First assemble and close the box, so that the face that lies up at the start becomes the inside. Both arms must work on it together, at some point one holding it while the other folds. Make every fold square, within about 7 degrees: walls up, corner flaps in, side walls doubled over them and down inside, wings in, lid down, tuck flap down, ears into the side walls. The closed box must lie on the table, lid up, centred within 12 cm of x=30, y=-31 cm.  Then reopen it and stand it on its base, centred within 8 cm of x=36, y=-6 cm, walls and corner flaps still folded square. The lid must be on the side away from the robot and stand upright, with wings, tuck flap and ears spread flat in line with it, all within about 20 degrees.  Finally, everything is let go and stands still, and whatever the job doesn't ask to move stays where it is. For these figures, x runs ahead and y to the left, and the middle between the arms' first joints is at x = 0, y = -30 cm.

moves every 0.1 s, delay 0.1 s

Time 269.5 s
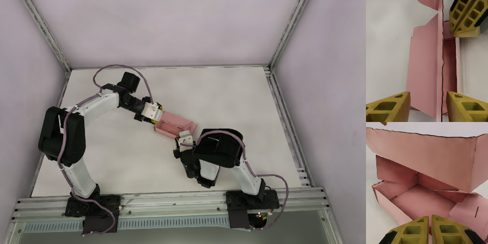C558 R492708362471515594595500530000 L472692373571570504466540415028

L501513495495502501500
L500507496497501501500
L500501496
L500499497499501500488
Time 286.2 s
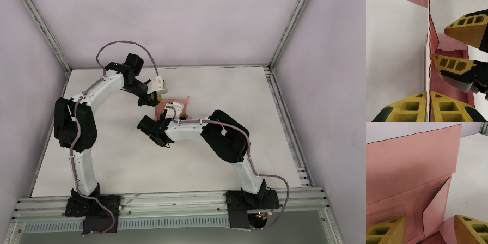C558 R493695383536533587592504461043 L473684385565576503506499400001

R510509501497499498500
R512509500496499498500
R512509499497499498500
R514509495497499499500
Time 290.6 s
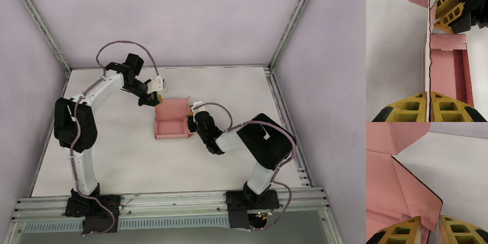C558 R507703386469543585594499535014 L473684385565576503506500400001

R483493498503468501500
R483492497503467501500
R484492497503467501500
R483492497503467501500
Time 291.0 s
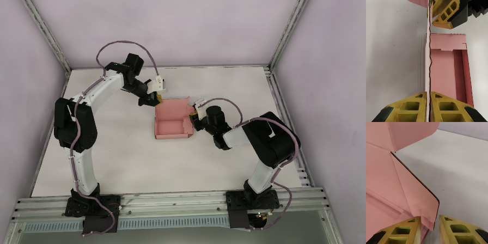C558 R508703387449543575582499557014 L473684385565576503506500400001

R482493498503467500500
R482494499502467500500
R483500498500467499500
R485507496498467499500
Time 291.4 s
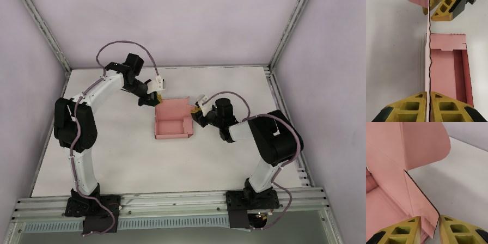C558 R506699389431539561565496576014 L473684385565576503506500400001

R487511493496467498500
R488512492496467498500
R489511491496467498500
R489512490495468499500
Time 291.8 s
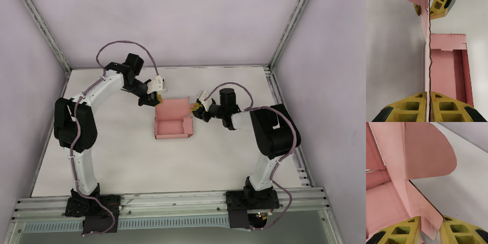C558 R505698391418540542543492590014 L473684385565576503506500400001

R490512488494468499500
R491513487493468499500
R492513485492468500500
R493513483491469500500
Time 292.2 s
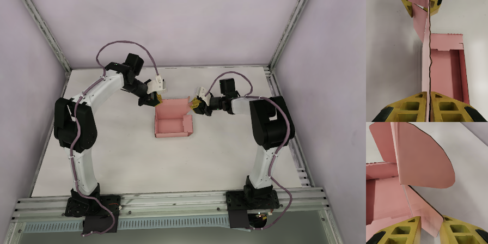C558 R504698393412543520516488598014 L473684385565576504506500400001

R494513481490470500500
R496513479490478501500
R498513477489486502500
R500513477488492502500
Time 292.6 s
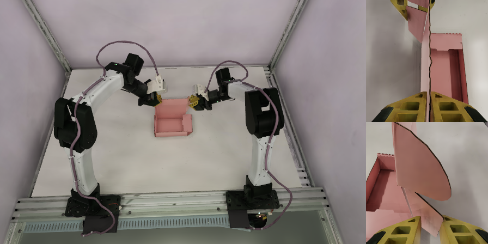C558 R502698394411545499492485599014 L473684385564576504506500400001

R498510483488495503500
R497508488488496503514
R497507491489497504514
R497505492490498503507
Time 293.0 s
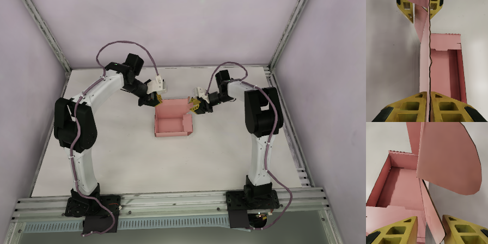C558 R503700391411546494487488598024 L473684385565576503506499400001

R498502492492499502500
R499498496496500502500
R499498498
R508495500
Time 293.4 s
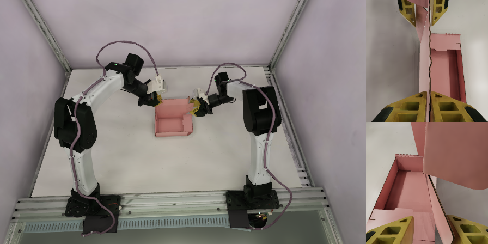C558 R502701389410543489486495599027 L473684385565576503505499400001

R518492501
R526489503
R529488503
R522479497498498497514
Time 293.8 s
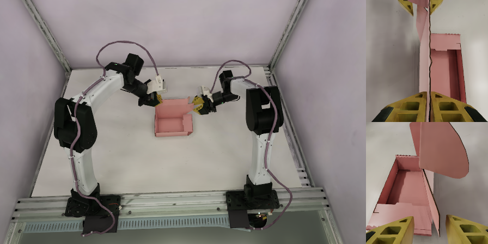C558 R508697391410542491487494599027 L473684385565576503505499400001

R515469491495495495514
R500462491494494493521
R490462491493494491515
R491482489492495491507
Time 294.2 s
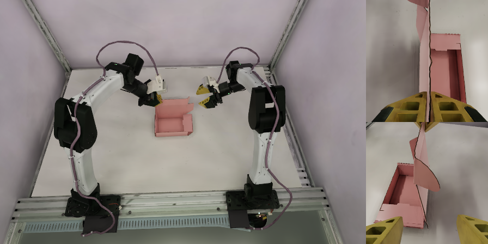C558 R511684394410543490485493599052 L473684385565576503505499400001

R493500487491496492500
R498513487491498493500
R502515491494499493500
R501511494497499494500
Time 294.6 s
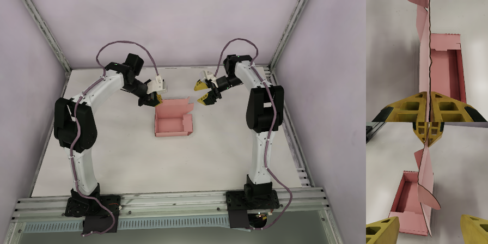C558 R509680392412545485482498598055 L473684385565576503505499400001

R501510494498499495500
R500508495498499496500
R500506496498499497500
R499505496
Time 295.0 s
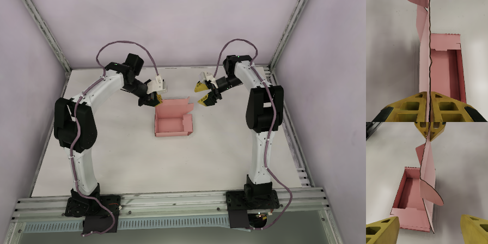C558 R510681391414548484482499598055 L473684385565576503505499400001

R500504497
R500503499
hold
hold
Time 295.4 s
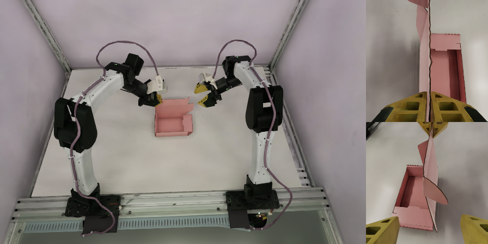C558 R510682391415549483481501598055 L473684385565576503505499400001

hold
R494503499
R489506498
R484508498500500499500
R481505501
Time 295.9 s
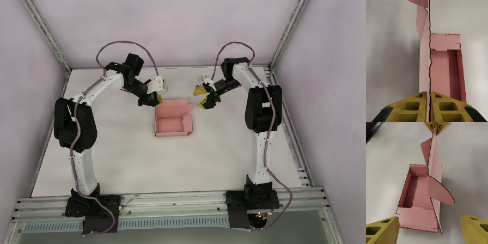C558 R508685388415549481480505598055 L473684385565576503505499400001

R482502505504501500500
R484501506505502500500
R490496505506502501500
R496492501507502501500
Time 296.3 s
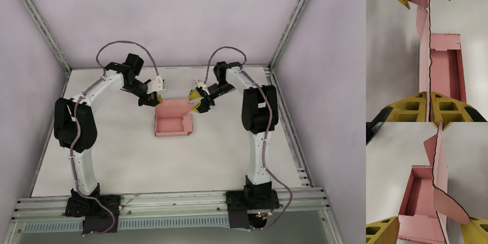C558 R503689386416550478479508597055 L473684385565576503505499400001

R503487500508502501500
R507482500509502502500
R508478501510502502500
R508478501511501502500
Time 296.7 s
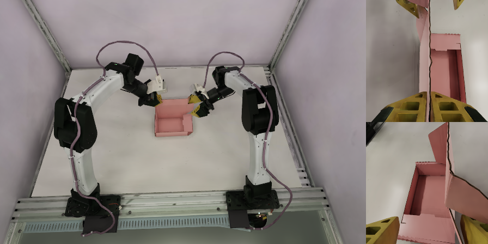C558 R503692383417550477480512597055 L473684385565576503505499400001

R506481502510506502500
R504483502511511502500
R502481507510512502486
R499477517512511502486
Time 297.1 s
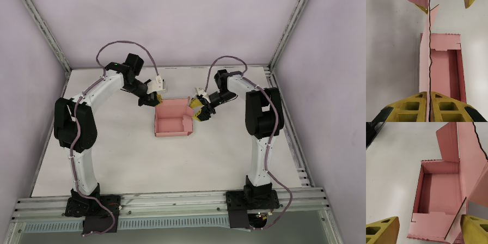C558 R504693378416550480484513598052 L473684385565576503505499400001

R497475524512509502479
R497478521510508502486
R498478519510508501479
R498477517510508502486
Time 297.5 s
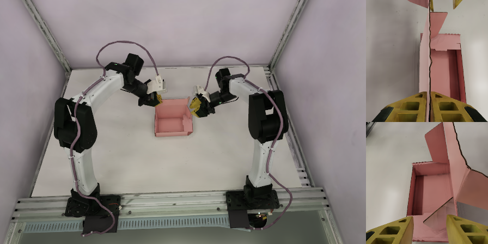C558 R504692381415551487492511599025 L473684385565576503505499400001

R497476517510507502479
R496475517510507502485
R497476515510505502500
R497477512510503502500
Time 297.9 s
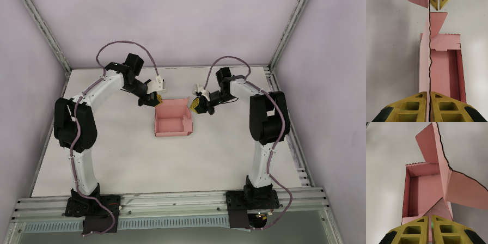C558 R504691383415551492498512599000 L473684385565576503505499400001

R498477511511502502500
R498477510511502502500
R498477510511502502517
R498477509510501502517
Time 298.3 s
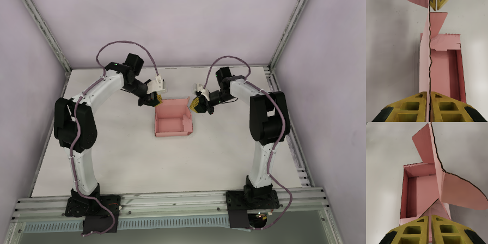C558 R503691384415552494500512599002 L473684385565576503505499400001

R498479508509501502512
R498487506506500501500
R499493505504500501500
R499497503
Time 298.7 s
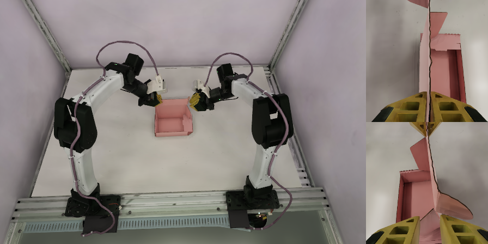C558 R503686385414550498500504600016 L473684385565576503505499400001

R500498503501500500517
R500498502501500500517
R500498501501500500508
R500499501
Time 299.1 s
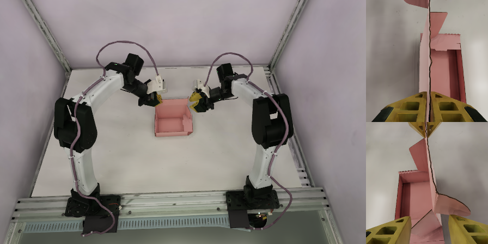C558 R503686386414550499500504600033 L473684385565576503505499400001

R500498501
hold
R500499501500500500517
R500499501500500500517
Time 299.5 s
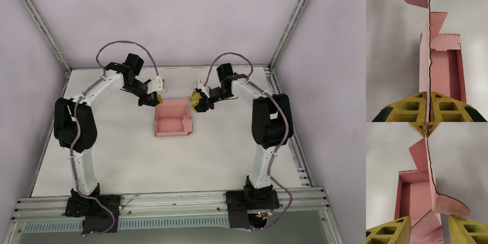C558 R503686386414550499500503600037 L473684385565576503505499400001

R500499501500500500508
hold
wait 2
R501511501503500500500
R501521502505499500500
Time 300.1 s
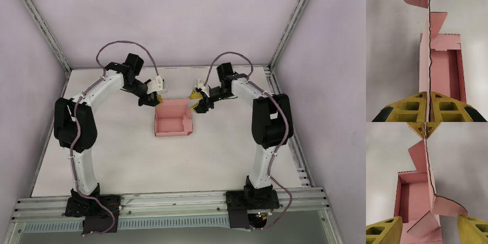C558 R503685386414550499500502600049 L473684385565576503505499400001

R501530502507499500500
R501535500506499500500
R502535501506499499500
R501527502505499499500
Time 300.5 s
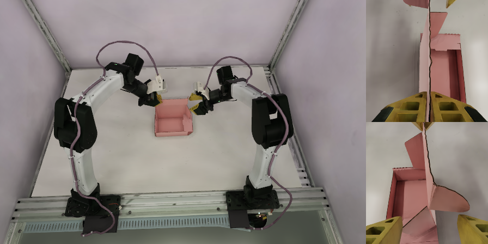C558 R503690387413549502500496600049 L473684385565576503505499400001

R501527501504499499500
R501529499
R502532497501499499500
R502533497
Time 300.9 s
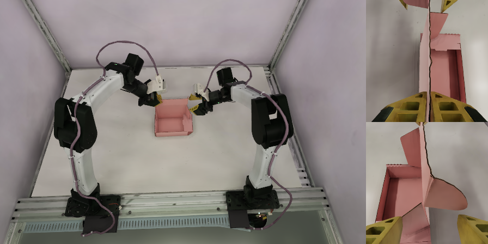C558 R503691389413549505500489599049 L473684385565576503505499400001

R502534497500499499500
R502534497
R502532496499499499500
R502529496
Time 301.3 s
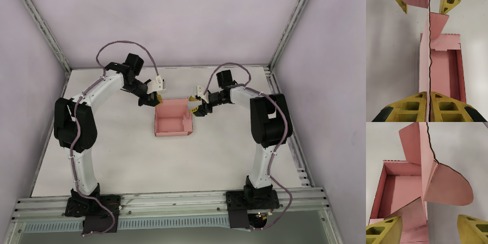C558 R502694389412548507500486599049 L473684385565576503505500400001

R503527495
R503525495497499498500
R503525494496499498500
R503526494496500498500
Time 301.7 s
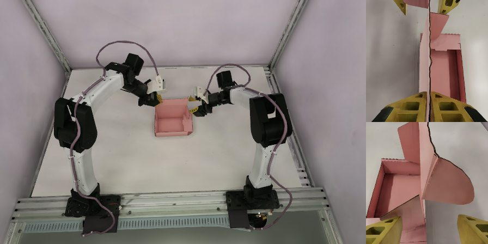C558 R502695390412548507499484599049 L473684385565576503505500400001

R503525494496500498500
R503522494496500499500
R502512497
R501503500
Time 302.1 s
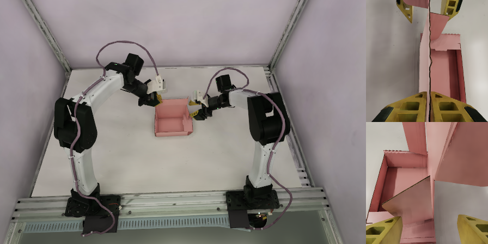C558 R503701388413549505499488599049 L473684385565576503505500400001

R500499500
hold
hold
hold
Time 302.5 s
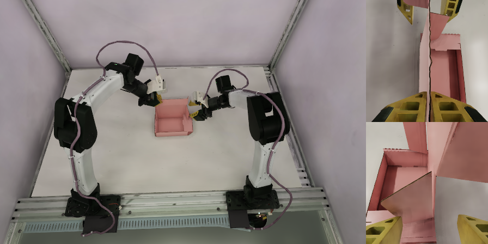C558 R503701388413549505499487599049 L473684385565576503505500400001

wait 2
R510489502497498500500
R520479505494496500500
R521464508492495500500
R518455505490494501500
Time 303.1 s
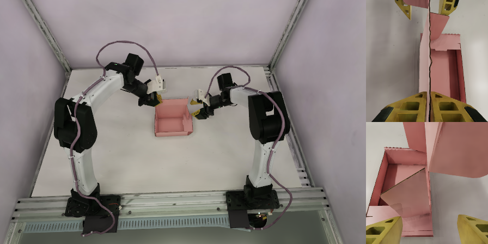C558 R506698391414550504497487599049 L473684385565576503505500400001

R499457495486492501506
R485462488483492501506
R486478485484494501500
R489489482486496501500
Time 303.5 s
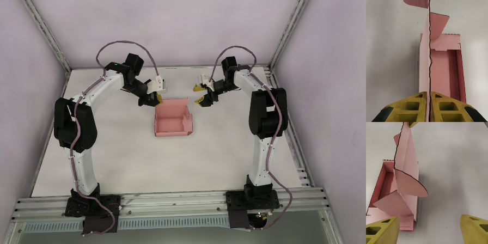C558 R507685396414551499492490599055 L473684385565576503505500400001

R495496484489498501500
R497496490492499501500
R497495493494499502500
R497495494495499502500
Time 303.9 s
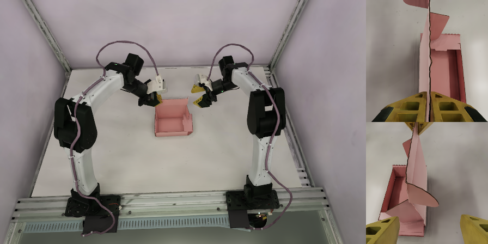C558 R506685393414551494491497599055 L473684385565576503505500400001

R497494496496499502500
R497495497498499502500
R498496499
R499498499
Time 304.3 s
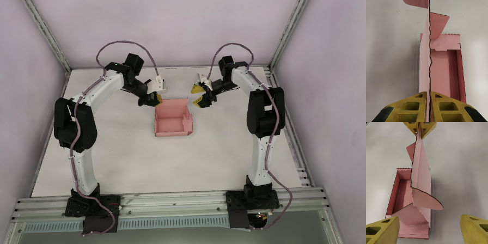C558 R505683392414550491490501599055 L473684385565576503505500400001

hold
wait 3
R493504500
R487507499500500499500
R481510498
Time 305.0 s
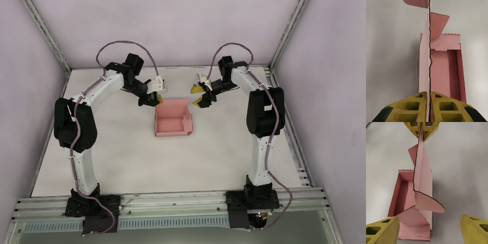C558 R504683391414549490489501599055 L473684385565576503505500400001

R480514498
R488514500499503498500
R496510503500504498500
R502505502501504498500
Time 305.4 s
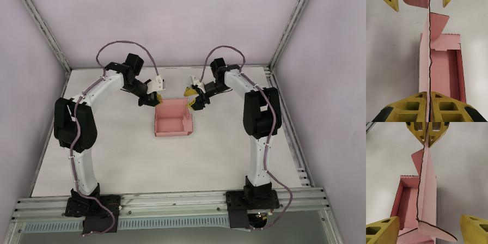C558 R498685389414549487487502599055 L473684385565576503505500400001

R504505498501504498500
R504504495501503498500
R504500494502503498500
R504494497504502498500
